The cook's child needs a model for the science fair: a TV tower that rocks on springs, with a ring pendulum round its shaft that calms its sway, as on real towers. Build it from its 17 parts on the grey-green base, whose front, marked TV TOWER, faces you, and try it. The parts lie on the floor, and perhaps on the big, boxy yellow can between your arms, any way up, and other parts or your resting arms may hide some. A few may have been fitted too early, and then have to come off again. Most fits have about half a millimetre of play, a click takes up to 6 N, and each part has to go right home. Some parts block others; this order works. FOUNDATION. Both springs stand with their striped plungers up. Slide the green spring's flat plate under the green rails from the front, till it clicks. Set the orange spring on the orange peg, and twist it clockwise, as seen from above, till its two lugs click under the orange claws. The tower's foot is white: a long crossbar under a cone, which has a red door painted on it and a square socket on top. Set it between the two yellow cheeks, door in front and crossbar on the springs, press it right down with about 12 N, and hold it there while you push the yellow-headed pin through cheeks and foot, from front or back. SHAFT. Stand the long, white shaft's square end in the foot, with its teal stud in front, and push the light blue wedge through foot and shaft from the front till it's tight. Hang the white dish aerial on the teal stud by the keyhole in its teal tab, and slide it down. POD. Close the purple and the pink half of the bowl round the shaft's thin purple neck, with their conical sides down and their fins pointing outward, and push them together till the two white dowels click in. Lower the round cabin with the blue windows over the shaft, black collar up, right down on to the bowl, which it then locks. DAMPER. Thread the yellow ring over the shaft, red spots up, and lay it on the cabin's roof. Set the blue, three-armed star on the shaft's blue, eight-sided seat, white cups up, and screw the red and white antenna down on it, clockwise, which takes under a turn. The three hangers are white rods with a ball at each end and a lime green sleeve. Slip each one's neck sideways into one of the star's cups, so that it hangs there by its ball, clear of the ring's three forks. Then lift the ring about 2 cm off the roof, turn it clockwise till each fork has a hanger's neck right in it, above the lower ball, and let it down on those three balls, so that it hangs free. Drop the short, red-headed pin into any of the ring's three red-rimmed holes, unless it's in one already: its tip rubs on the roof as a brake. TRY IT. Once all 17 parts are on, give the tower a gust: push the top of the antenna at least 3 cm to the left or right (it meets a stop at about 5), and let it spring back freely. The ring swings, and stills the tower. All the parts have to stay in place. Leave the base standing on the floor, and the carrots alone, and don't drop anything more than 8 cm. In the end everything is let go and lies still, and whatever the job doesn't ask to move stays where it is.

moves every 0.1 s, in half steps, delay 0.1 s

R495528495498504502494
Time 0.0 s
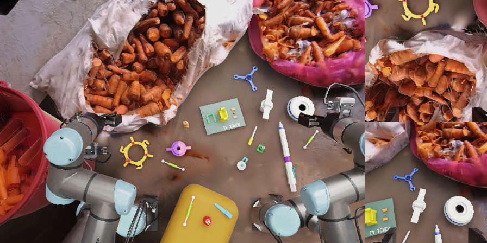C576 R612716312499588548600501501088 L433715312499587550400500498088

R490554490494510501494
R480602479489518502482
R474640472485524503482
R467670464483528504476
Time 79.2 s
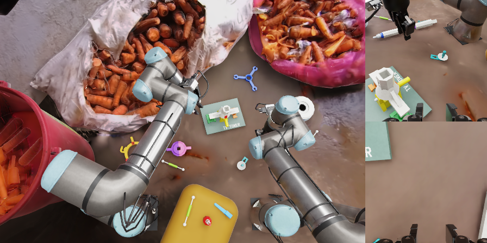C576 R605802304505595469599500515042 L513765328559571462463482409028

R665510461440510493500 L379454444475408503500
R613506472458508495500 L419470461483438502500
R570504481474504496500 L450482474490462500500
R538502488486502499500 L472490486494480501500
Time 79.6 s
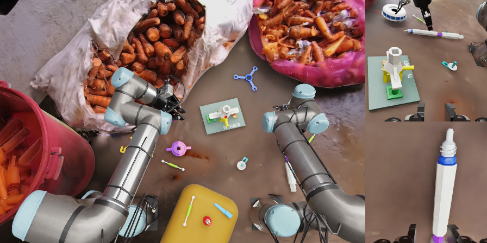C576 R624803300506585448599500511042 L500760322569569478497473404028

R518502494494500501500 L487494493498490500500
R509502496 L493496496
R505500497 L497498497
hold
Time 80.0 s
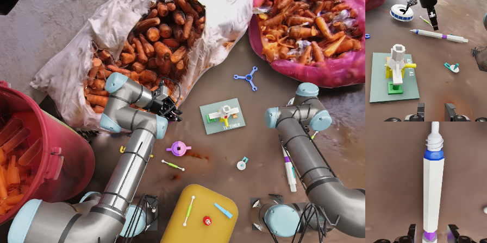C576 R626803299506584446599500511042 L498760321570569480501472404028

hold
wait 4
R499522485
R502544472
R503564460
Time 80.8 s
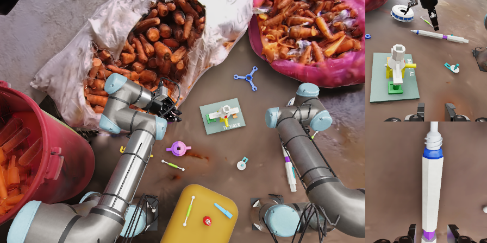C576 R626804298506584445599500511042 L498760321570569481501472404028

R505578450498502498500
R505574452
R506568456
R503548468
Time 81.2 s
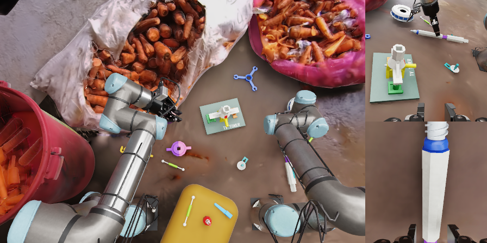C576 R627812293506584445599500510042 L498760321570569481501472404028

R502530480
R501518488500500500460
R501510494500500500460
R501506496500500500460
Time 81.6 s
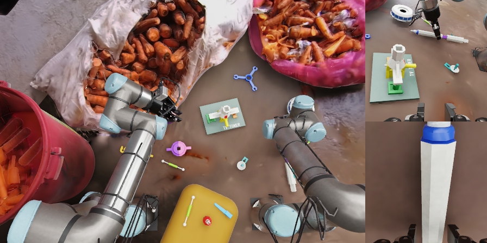C576 R627816291506583445600500510042 L498760321570569481501472404028

hold
R500502498500500500469
R500502498500500500474
R500502498500500500474
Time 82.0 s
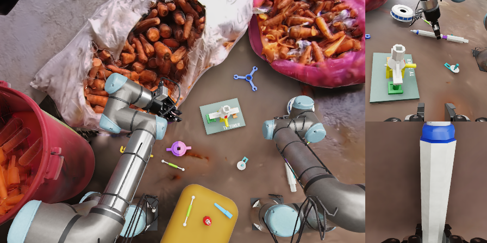C576 R627816291506584445600500510026 L498760321570569481501472404028

R500502498500500500474
R500472498
R500442498
R493408505504500499490
R485380513511502498490
R454372533528508494490
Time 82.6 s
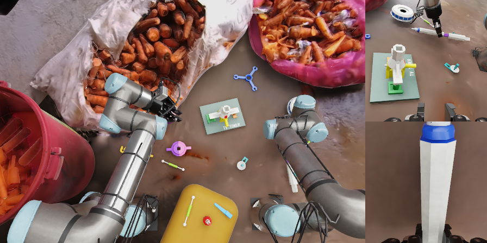C576 R627809290506584446600499510026 L498760321570569481501472404028

R425370549543514491490
R395368567560520487490
R373366580573524484490
R359364587582526484490
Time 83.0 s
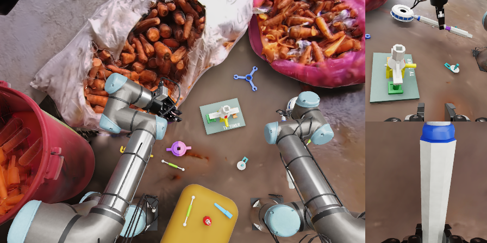C576 R617794297508592462600493503026 L498760321570569481501472404028

R352362592588528483490
R350360593590528483490
R348358593592528484490
R345356594592530484490
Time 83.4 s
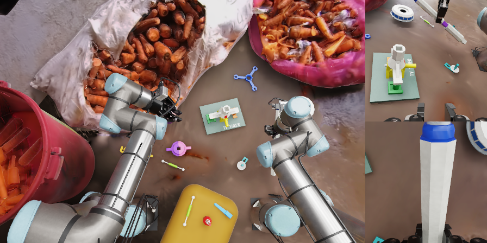C576 R600778308514599496598486489026 L498760321570569481501472404028

R345356594592530484490
R345354594592530484490
R345352596592528484490
R344350594592528484490
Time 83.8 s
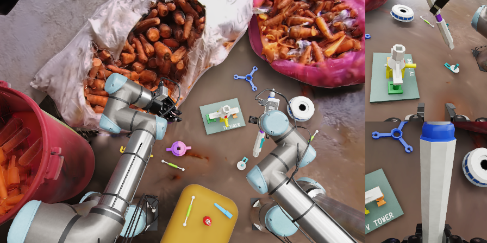C576 R582761320524592530595485471026 L498760321570569481501472404028

R344350594592528484490
R344352592592526484490
R344354592592526484490
R371400573575520486490
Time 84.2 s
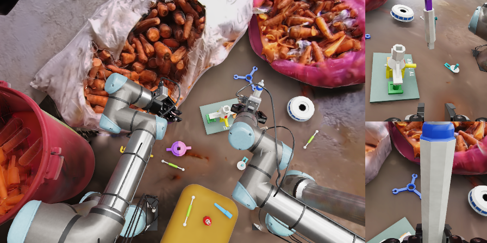C576 R564744331536573558589492455026 L498760321570569481501472404028

R397442559560516489490
R430474536539510492490
R458492521523506497490
R477496511513502499490
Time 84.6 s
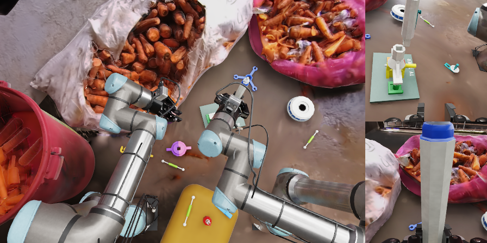C576 R553737338543556571586499448026 L498760321570569481501472404028

R488498506506500499490
R495498503
hold
hold
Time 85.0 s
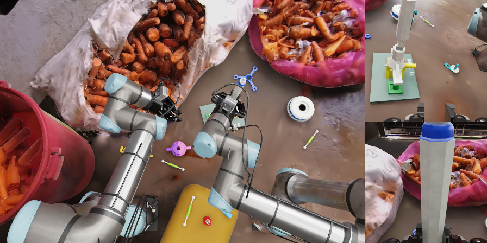C576 R552737339544554572586500448026 L498760321570569481501472404028

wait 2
R500504500
R500508500
R500512500500502502490
R502514500
R502516500
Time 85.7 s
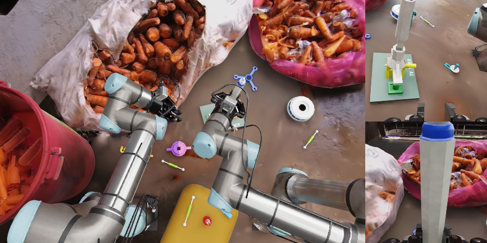C576 R551738339543554572586500448026 L498760321570569481501472404028

R502516500
R502516500
R502516500
R502516500
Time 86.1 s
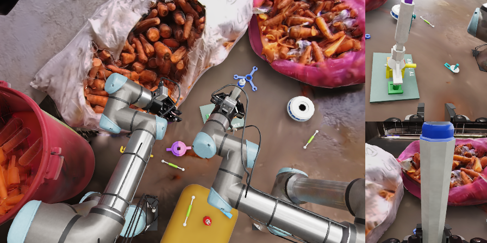C576 R551740339543554572585501448026 L498760321570569481501472404028

R502516500
R500512498
R500508498
R500504500
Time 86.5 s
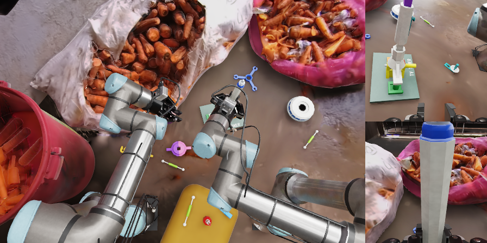C576 R552741339544554572585501448026 L498760321570569481501472404028

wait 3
R500504500
R500508500
R500510500
R500512500
R500512500
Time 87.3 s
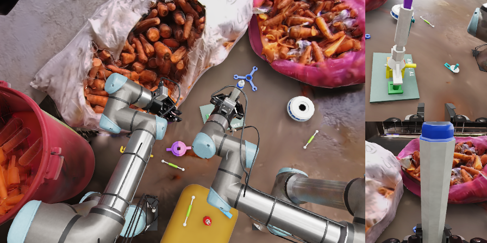C576 R551743339544554572585501448026 L498760321570569481501472404028

R500514500
R500514500
R498514500500498500490
R498510500
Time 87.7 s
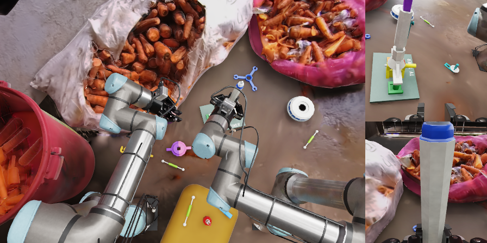C576 R551744339544554572585501448026 L498760321570569481501472404028

R498506500
R500504500
hold
hold
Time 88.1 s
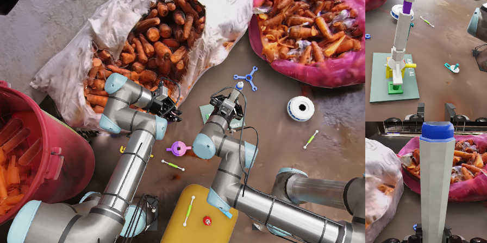C576 R551745339543554572586501448026 L498760321570569481501472404028

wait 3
R500500500
R500504500
R500508500
R500512500
R500514500
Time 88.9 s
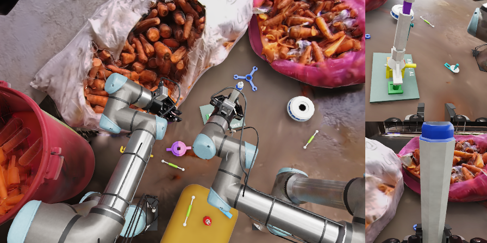C576 R551746339543554572586501448026 L498760321570569481501472404028

R500516500
R500516500
R500516500
R500512500
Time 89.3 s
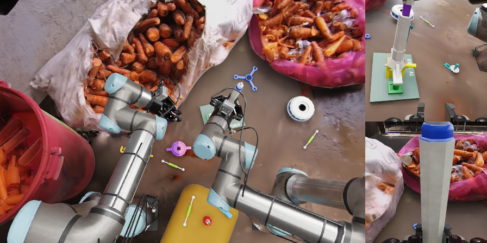C576 R551747339543554572586501448026 L498760321570569481501472404028

R498510500
R498506500
R498504500
R500504500
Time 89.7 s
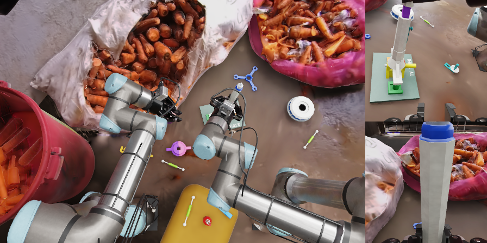C576 R551748339543554572586501448026 L498760321570569481501472404028

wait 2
R500502500498500500519
R500502500498500500519
R500502500498500500519
R500502500498500500519
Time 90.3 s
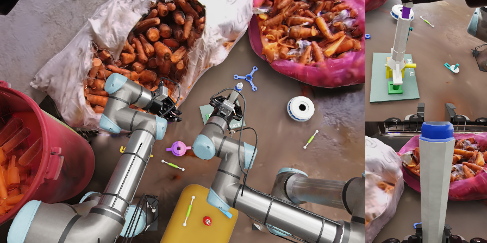C576 R551748339543554572586501449029 L498760321570569481501472404028

R500500500500500500516
hold
R488482479
R475466457
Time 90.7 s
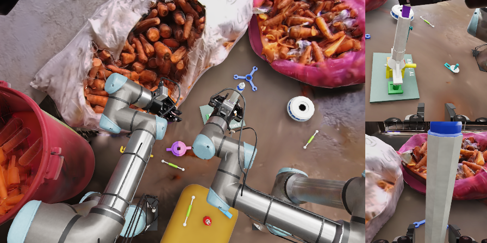C576 R551749338543554572586500448045 L498760321570569481501472404028

R478458423494484509500 L521500478496506509500
R485456394486468517500 L542500458494514517500
R518476377474438533495 L577498421489524532500
R549500365463414545495 L607496391486532542500
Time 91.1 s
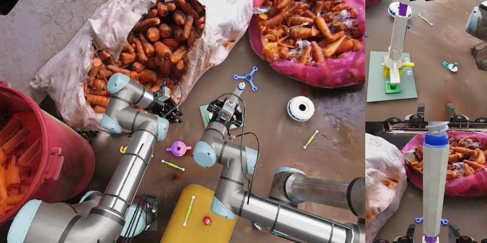C576 R549744329535559573589503455045 L501760318566571477499470405028

R572518362456394558489 L623496364486540552500
R585530359453382563489 L631496345488544561500
R586534364454380566487 L627496330493548566500
R566520388467400554489 L593496367499538551500
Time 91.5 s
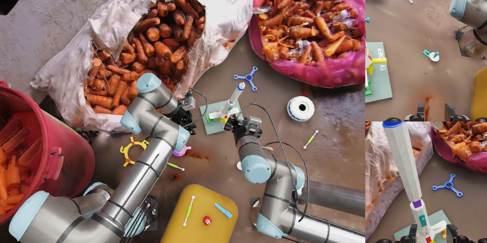C576 R558747313492577563598519490036 L517760302544582463491463408028

R563516391470404553493 L587496360502540554500
R551502409479420547495 L559496401504530538500
R556506406477418548500 L558496380511534543500
R548500425483436541500 L541496411509526533500
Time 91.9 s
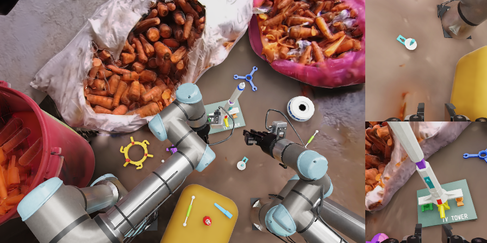C576 R566750301456579542590539522028 L526760287520589458484461409028

R555508418476430542500 L547496383513534542500
R546500434481442539500 L534496411511526531500
R547500435479444538500 L539496384522536540500
R547500439479446538500 L540494359531546546500
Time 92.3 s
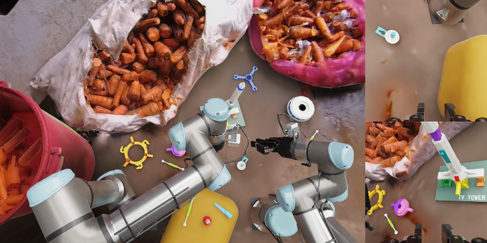C576 R572752291436574518574554540028 L531759274501592462479463410028

R535500455483460529500 L540490331548558552500
R524498468489474522500 L537486309560568552500
R512496482495486513500 L532484302574576545500
R506498491498494508500 L528482301582580537500
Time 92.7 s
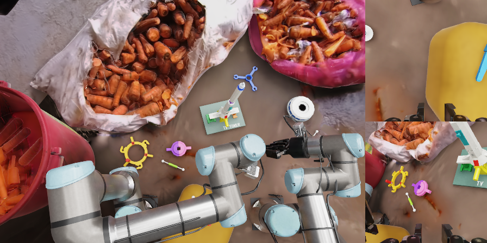C576 R576752286426567503560565547028 L536759254473595483464474411028

R503498497 L525482327576574525500
L520484355568566517500
L514488401547546509500
L510492439532530505500
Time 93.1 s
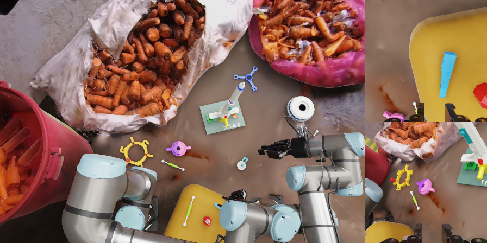C576 R577752286425566502558566548028 L539757234463591521440495420028

L506496466518516502500
L502498484508508500500
L502498492
hold
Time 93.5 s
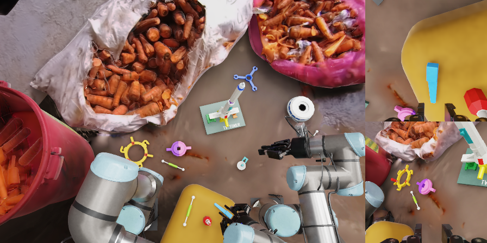C576 R577752286425566502558566548028 L540756229465588530434500424028

hold
hold
hold
hold
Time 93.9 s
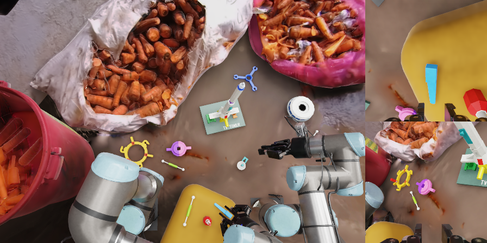C576 R577752286425566502558565548028 L540756229465588531434500425028

hold
L494518509482498496494
L488534516465498492494
L483552521457498490494
L479562522455498490490
L480562518467500493500
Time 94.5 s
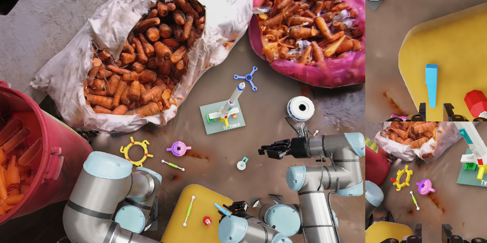C576 R577752286425566502558565548028 L538760231467593518435492425022

L481558512477500495500
L486542507486500497500
L491528504494500499500
L495516503498500500482
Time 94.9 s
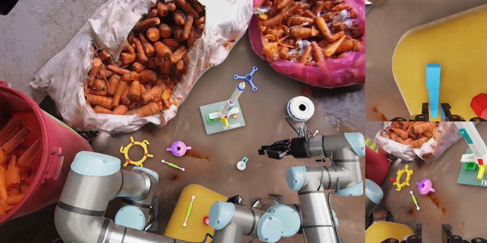C576 R577752286425566502558566548028 L536766233469595509435486426018

L498508502498500500482
L498504500500500500482
hold
L500502500500500500490
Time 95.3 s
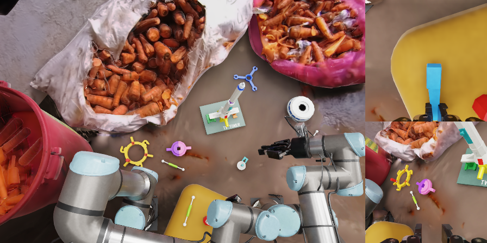C576 R577752286425566502558566548028 L536767233470595509435486426011

L500500500500500500490
L500500500500500500490
hold
R487510485494492501500 L500474500
R473522467489484502500 L500448500
R452536442483472504500 L506436526512498492490
R436550422476464507500 L515432553522496482490
R436548422476462507500 L526460596542490468490
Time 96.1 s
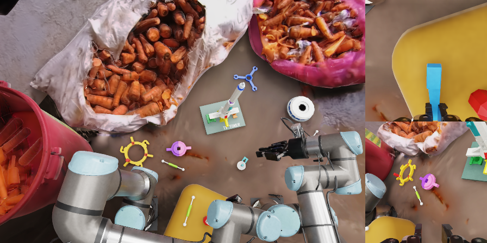C576 R573755281424565493554569549028 L536762234471595511435489425011

R441546427478466505500 L536488631557486455490
R459532448485476505500 L544512660570484446490
R473520467491484502500 L548528679579482440490
R486512480496492501500 L549534681580482438490
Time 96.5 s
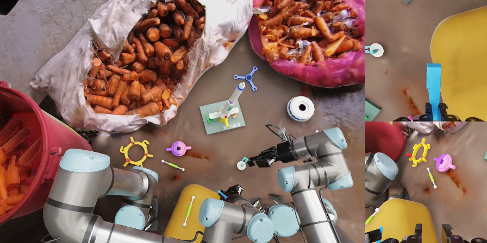C576 R566760273425562478546574549028 L540762250487594533440519423011

R494506490 L547536681580482438490
R497502495 L539530652568484446490
L533524628557486455490
L521514587538490470490
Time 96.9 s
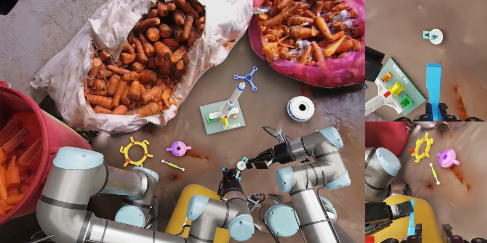C576 R566760272425562476545574549028 L546766271505580560454555431010

L512506554525494481490
L506502528512498490490
L503500513507498495490
L503500507
